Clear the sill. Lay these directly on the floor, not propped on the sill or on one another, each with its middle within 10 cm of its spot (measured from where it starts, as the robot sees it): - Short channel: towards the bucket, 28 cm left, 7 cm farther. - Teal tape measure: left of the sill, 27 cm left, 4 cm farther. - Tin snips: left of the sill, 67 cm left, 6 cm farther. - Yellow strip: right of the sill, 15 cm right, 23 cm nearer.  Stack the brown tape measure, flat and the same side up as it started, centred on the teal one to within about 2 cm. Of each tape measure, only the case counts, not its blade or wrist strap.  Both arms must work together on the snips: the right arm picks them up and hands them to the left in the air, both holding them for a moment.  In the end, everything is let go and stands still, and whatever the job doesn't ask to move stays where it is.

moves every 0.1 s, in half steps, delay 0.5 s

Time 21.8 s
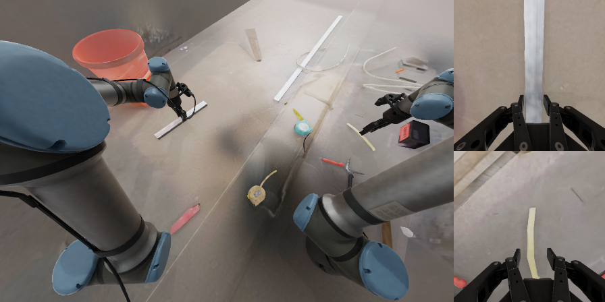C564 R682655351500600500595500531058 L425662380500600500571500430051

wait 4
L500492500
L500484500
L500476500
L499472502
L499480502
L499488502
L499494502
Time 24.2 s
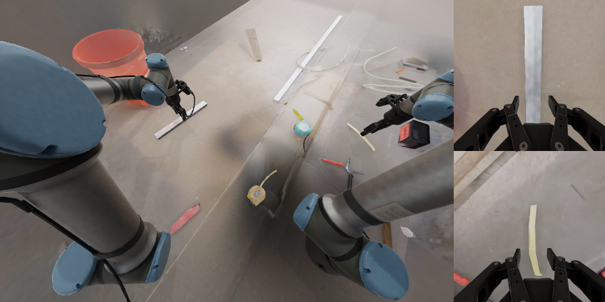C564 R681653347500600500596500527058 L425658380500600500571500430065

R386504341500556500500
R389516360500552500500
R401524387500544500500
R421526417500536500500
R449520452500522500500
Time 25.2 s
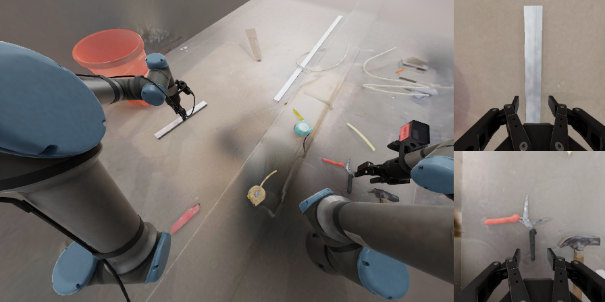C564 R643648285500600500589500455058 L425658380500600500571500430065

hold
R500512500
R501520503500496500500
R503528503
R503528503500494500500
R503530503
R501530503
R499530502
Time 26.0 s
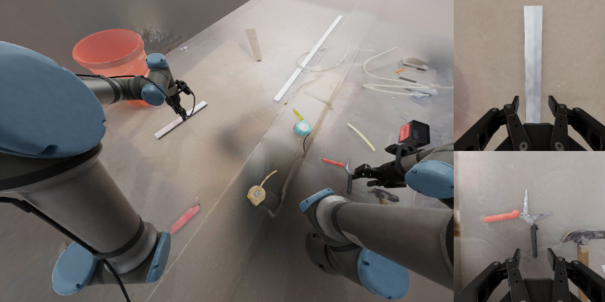C564 R641650283500600500588500453058 L425658380500600500571500430065

R500530500
R500528500
R500528500
R498524499
R498522499
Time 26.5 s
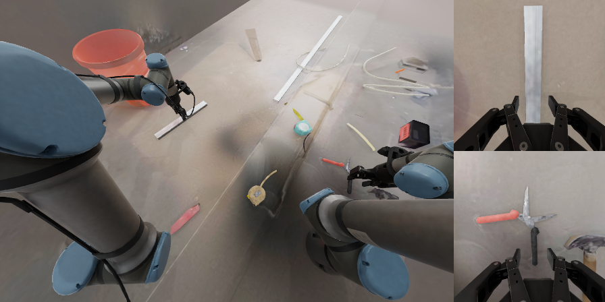C564 R642656284500600500589500455058 L425658380500600500571500430065

R500512500500498500460
R500506500500498500460
R500500500500498500460
R500500500500500500460
R500500500500500500473
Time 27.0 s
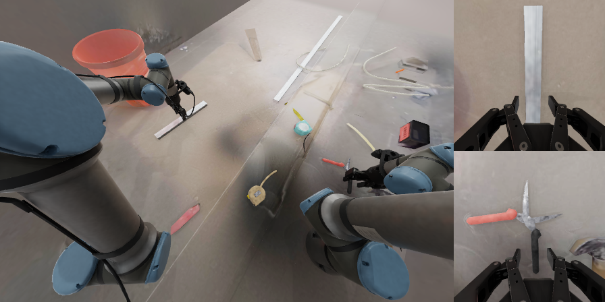C564 R642662284500600500589500455058 L425658380500600500571500430065

R500500500500500500473
R500500500500500500473
hold
hold
R500500500
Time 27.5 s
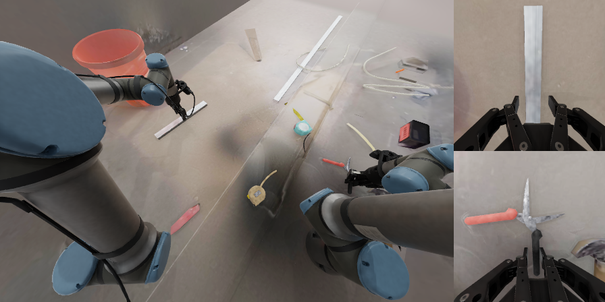C564 R642664284500600500590500456027 L425658380500600500571500430065

hold
R498492499
R500482500
R500472500
R504470502
R502472501
R502472501
R502472501
R502470501
R502482501
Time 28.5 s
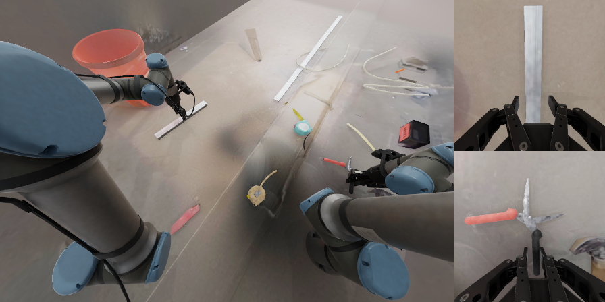C564 R642661284500600500590500456027 L425658380500600500571500430065

R502490501
hold
hold
R498498504
R486494516500498500490
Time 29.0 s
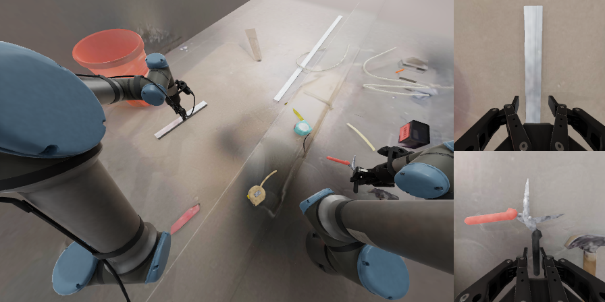C564 R642655284500600500590500456027 L425658380500600500571500430065

R470490533500494500490
R450484550500490500490
R431480562500486500490
R410474570500484500490
R394470573500482500490
R375468572501480498490
R357466566501480498490
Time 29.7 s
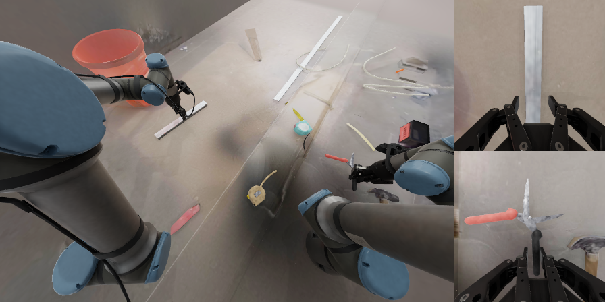C564 R638653288500600500591500458027 L425658380500600500571500430065

R342464557500478500490
R330460544500478500490
R324460528500476500490
R321460511500478500490
R325460495500478500490
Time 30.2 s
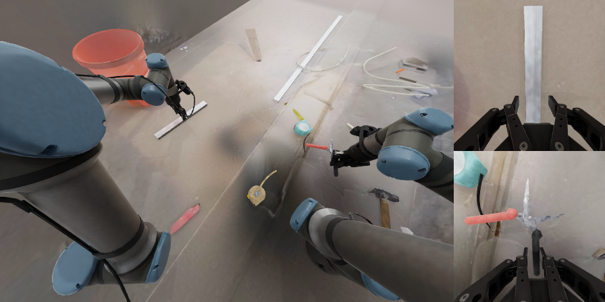C564 R615648303500600500595500470027 L425658380500600500571500430065

R332462481500480500490
R345464469500482500490
R362468461502484501490
R381470459502484501490
R404476460500486500490
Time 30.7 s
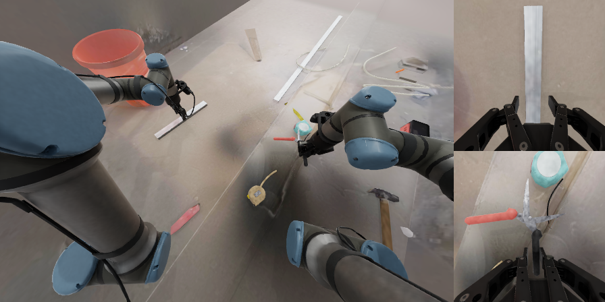C564 R577639310500600500599500487027 L425658380500600500571500430065

R430480469500490500490
R459490480
R482494490
R495496498
hold
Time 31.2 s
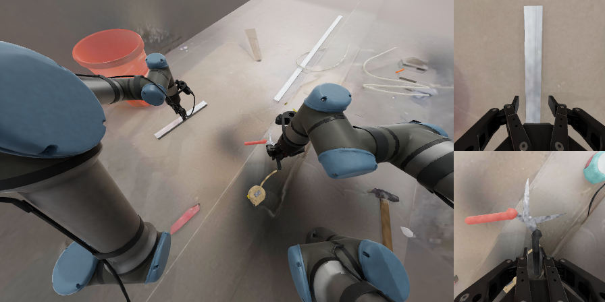C564 R545632303500600500600500501027 L425658380500600500571500430065

hold
hold
L528488491502504496500
L597456462509516484500
L692416412518532469500
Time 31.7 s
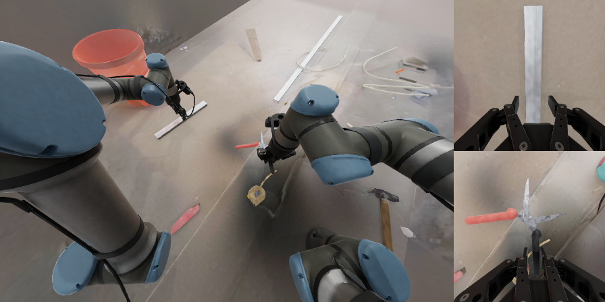C564 R537630299500600500600500504027 L425658380500600500571500430065

L765380354526548457500
L687414388518534469500
L691408354520540465500
L696400313522546459500
L673412329520542465500
L636422335516538468500
L608438344512534473500
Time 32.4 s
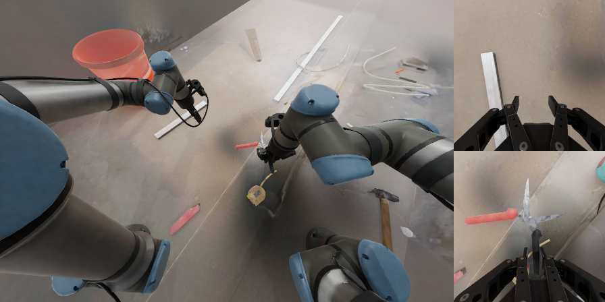C564 R537630299500600500600500504027 L458643363520598509555497417065

L607436335512534473500
L544472423504516486500
L511494481
hold
hold
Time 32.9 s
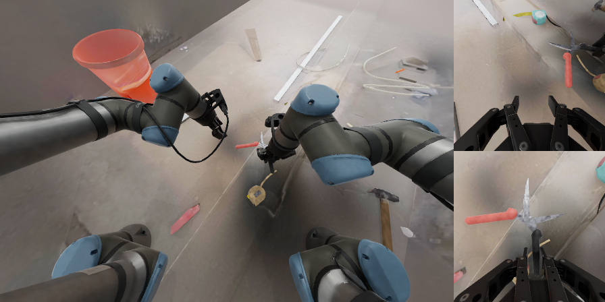C564 R537630299500600500600500504027 L494624328548587512528498404065

hold
L506512501500500500495
L513520501500500500495
L513520501
L511518500500500500495
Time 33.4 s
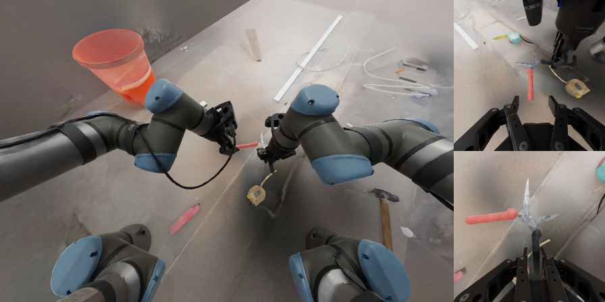C564 R537630299500600500600500504027 L503618313557582509517500401065

L511518500500500500495
L511520500
L511518500
L511518500
L511518500
L508514501
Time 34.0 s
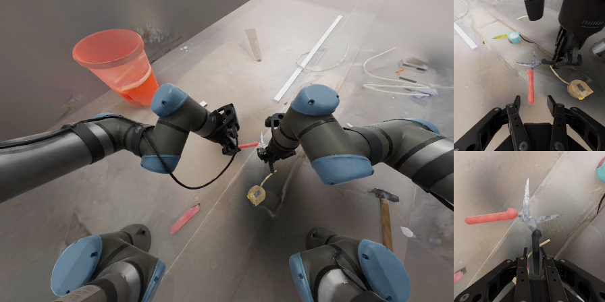C564 R537630299500600500600500504027 L505621314557582510517500401057

L506512501
L507512499
L507512499
L506512501
L504510500
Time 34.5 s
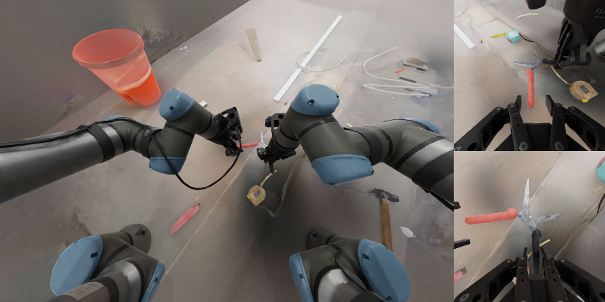C564 R537630299500600500600500504027 L508625314557582510517500401055

L504508500
L504506500
L504508500
L504506500
L504506500
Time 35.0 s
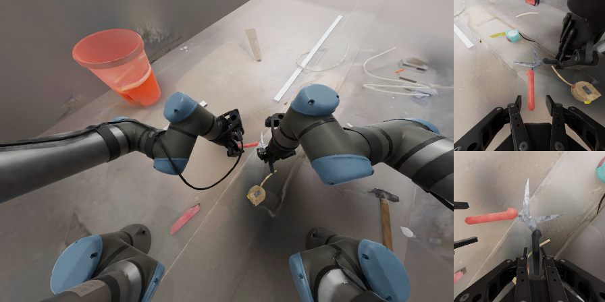C564 R537630299500600500600500504027 L509627315557582509517500401055

L504506500
L504506502
L504506502
L504504502
L504504500
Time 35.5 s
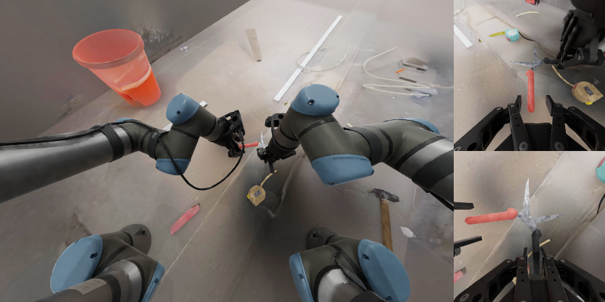C564 R537630299500600500600500504027 L510628315557582509517500401055

L504504500
L504506500
L504506502
L502506501
L502502501500502500460
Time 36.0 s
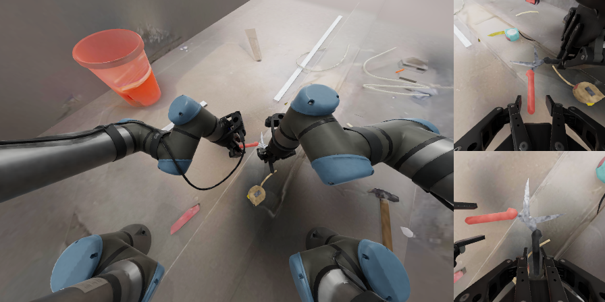C564 R537630299500600500600500504027 L511629315557582509517500401055

L501502498500502500460
L501502498500502500460
L500502500500500500462
L500502500500500500473
L500502500500500500473
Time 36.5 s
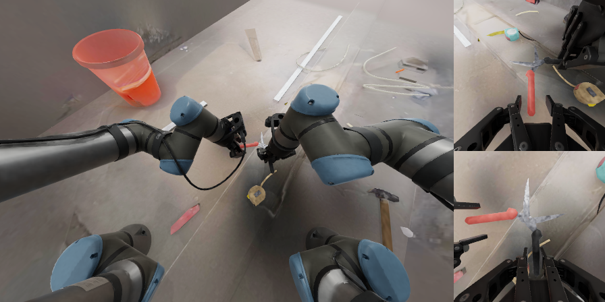C564 R537630299500600500600500504027 L511630315557582509517500401054

L500502500499500502473
hold
hold
hold
hold
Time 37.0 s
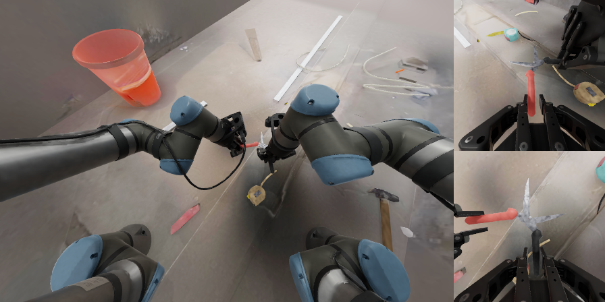C564 R537630299500600500600500504027 L512630315557582509516500401027

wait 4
R500500500500500500528
R500500500500500500528
R500500500500500500528
R500500500500500500521
R500500500500500500508
hold
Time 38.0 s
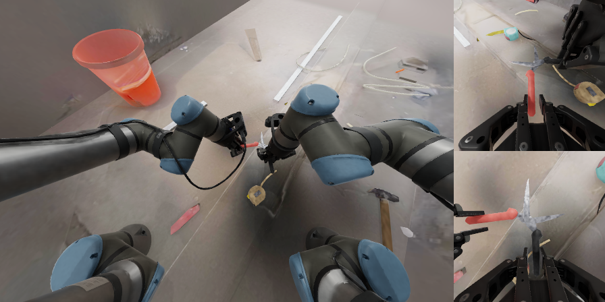C564 R537630299500600500600500504027 L511631315556582509516500401027

hold
hold
hold
hold
hold
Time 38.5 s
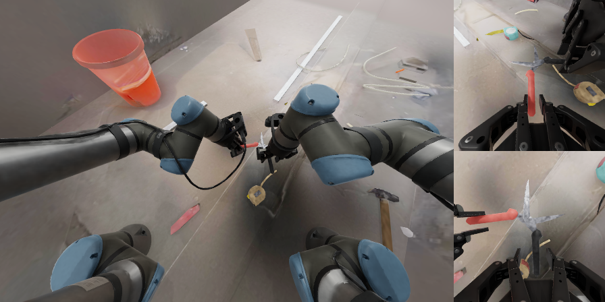C564 R537630299500600500600500504055 L511631315556582509516500401027

hold
R500490500500500500511
R500478500500500500511
R500468500500500500521
R500468500500500500511
R500468500500500500521
R500468500498500499511
R501478498498500499511
R501492498
hold
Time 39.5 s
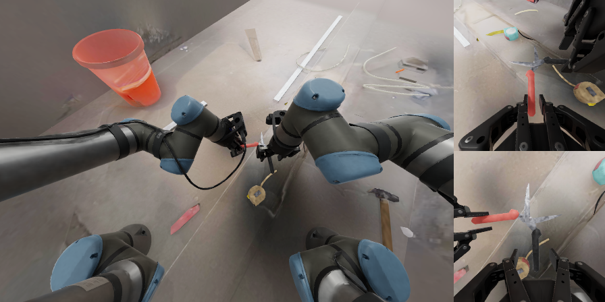C564 R537626299500600500600500504071 L512631315556582509516500401027

hold
hold
hold
hold
hold
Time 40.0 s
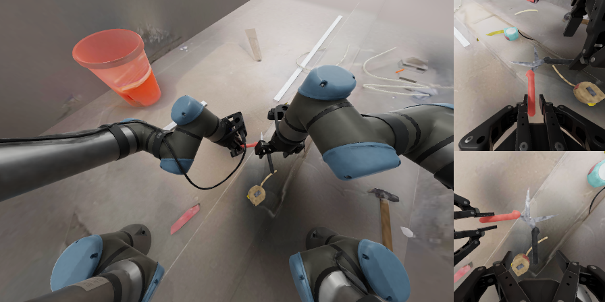C564 R537621299500600500600500504087 L512631315556582509516500401027

L485508504
L444526519500496500490
L385554533499494502490
L338574536501490503490
L311586527501490503490
L307586507500488500490
L319580490498488499490
L348566477499488497490
L387550474501490498490
L433530479501494498490
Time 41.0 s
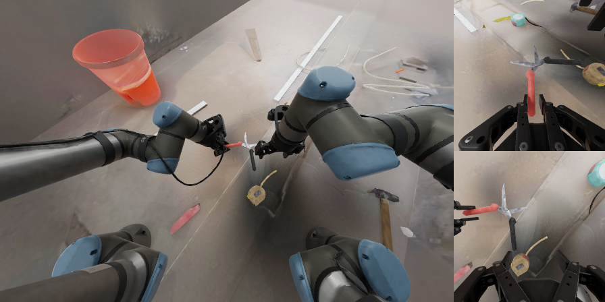C564 R537621299500600500600500504087 L490641320555583511520500402027

L472514490
L495504498
L500502500
hold
hold
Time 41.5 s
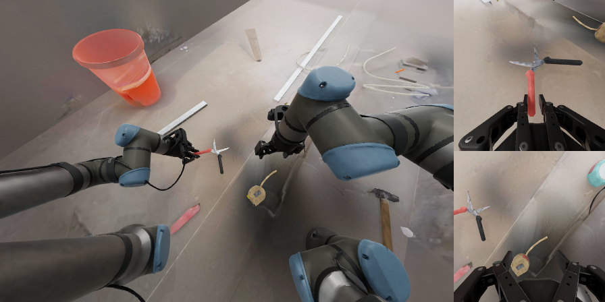C564 R537621299500600500600500504087 L456656317555582516528499404027

L500508500
L500516500
L500518500
L501516498
L501514498
L501514498
L500514500
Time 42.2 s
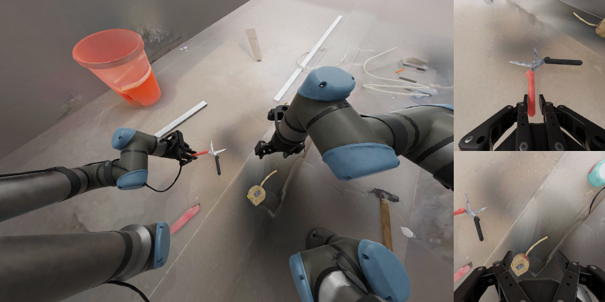C564 R537621299500600500600500504087 L453658316555582516529500404027

L500512500
L498510499
L499506497500500500525
L501504498500500500525
L500502500500500500525
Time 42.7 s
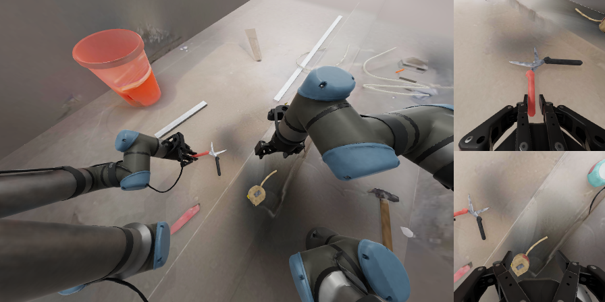C564 R537621299500600500600500504087 L453661316555582516529500404027

L500502500500500500517
L500500500500500500506
hold
hold
hold
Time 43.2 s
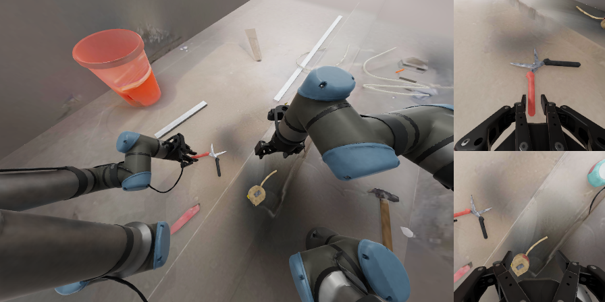C564 R537621299500600500600500504087 L453662316555582516529500404041

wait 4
L500492500500500500518
L500484500500500500518
L499476502500500500534
L499476502500500500522
L499484502500500500517
L500492500500500500506
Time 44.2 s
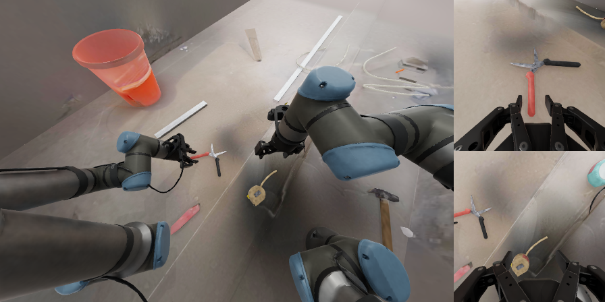C564 R537621299500600500600500504087 L453662316555582516529500404053

hold
hold
hold
hold
L496494505
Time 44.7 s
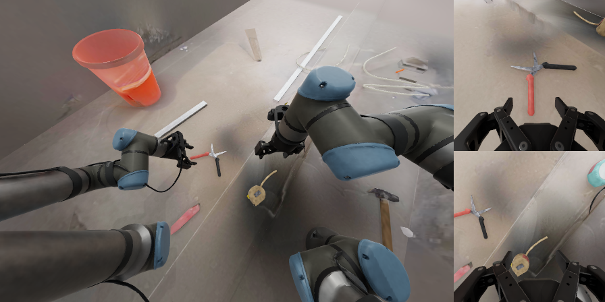C564 R537621299500600500600500504087 L453658316555582516529500404088

L488478512
L475456522
L466432529
L459414528
L458402521
L460400511
L465404504
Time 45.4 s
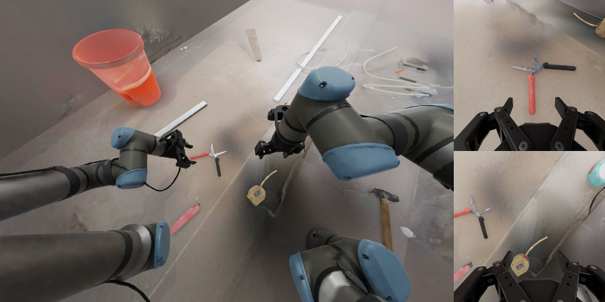C564 R537621299500600500600500504087 L452656317555582516529499404087

L474422500
L484448497
L493478497
L498494499
hold
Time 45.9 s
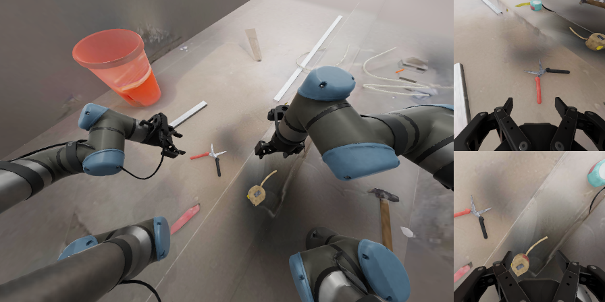C564 R537621299500600500600500504087 L444636322555582516529499404087

hold
hold
R505500513
R520504544500496500500
R545512587502492501500
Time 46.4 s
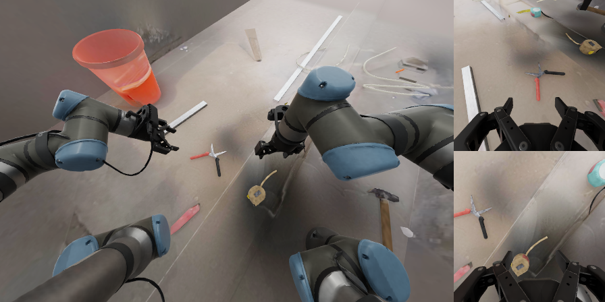C564 R537621299500600499600500504087 L441628321555582516529499404087

R575522627502488501500
R605532653502486501500
R633542665500484500500
R658552663500482500500
R672560650500482500500
R678562628500484500500
R664560600501486498500
R635550570501488498500
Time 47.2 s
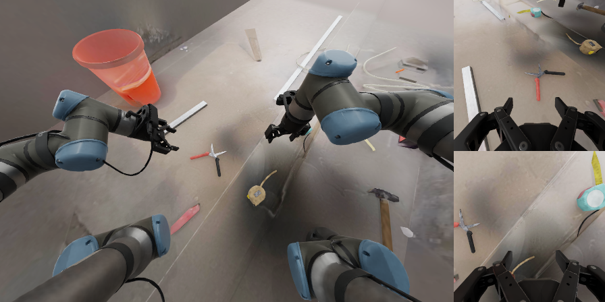C564 R552626323500600500599500512087 L441628321555582516529500404087

R586534542500492500500
R539516519
R510502507
hold
hold
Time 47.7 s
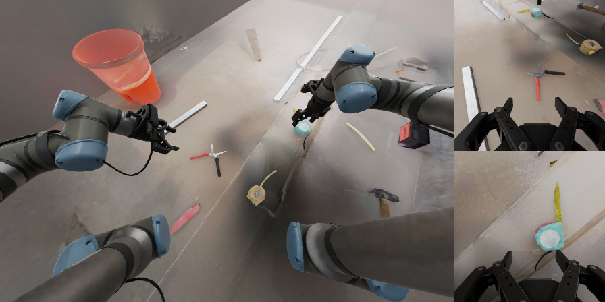C564 R589639352500600500597500524087 L441628321555582516529500404087

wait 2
R500510504500496500500
R499522506500492500500
R499532508500490500500
R498534505500490500500
R499536502
R499536502
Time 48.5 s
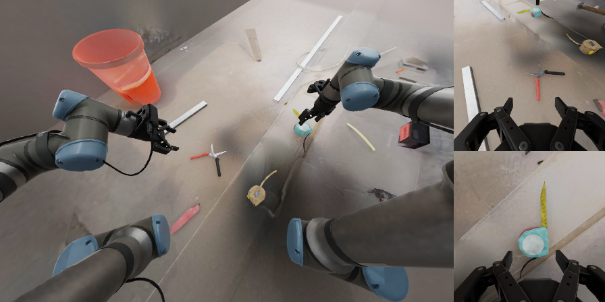C564 R597642356500600500596500527087 L441628321555582516529500404087

R500536500
R498534499
R499524497
R499520497
R499520497
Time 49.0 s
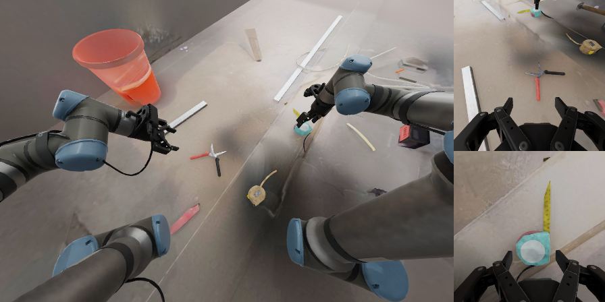C564 R598649358500600500594500533087 L441628321555582516529500404087

R499518497500500500460
R498510499500500500460
R500504500500500500460
R499498497500500500460
R498498499500500500460
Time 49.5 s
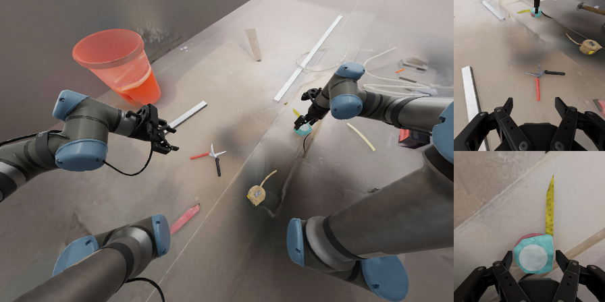C564 R597654358500600500594500533087 L441628321555582516529500404087

R499498497500500500460
hold
hold
hold
hold
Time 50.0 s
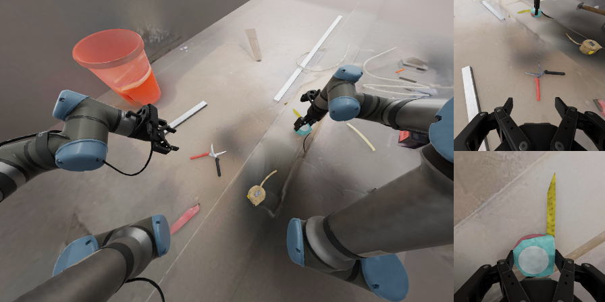C564 R597655357500600500594500533078 L441628321555582516529500404087

R500488500
R500480500
R500472500
R499472502
R499472502
R499472502
R499472502
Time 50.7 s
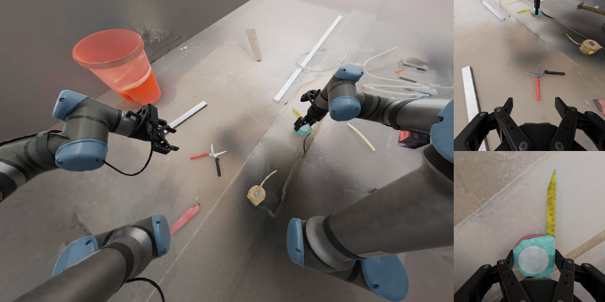C564 R597655357500600500594500533078 L441628321555582516529500404087

R499472502
R500482500
R500492500
hold
hold
